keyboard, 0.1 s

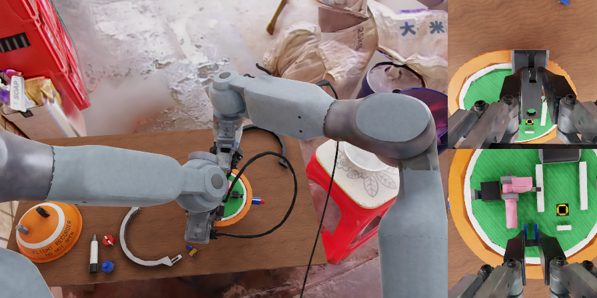R 2 820 372, -4 96 -28, -99 -1 11, 13. L -45 797 243, 0 99 11, -99 -1 10, 19. Camera 1381, 0 87 50, 100 0 0

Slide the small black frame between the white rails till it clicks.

R> x13 L> f1 w2 x19
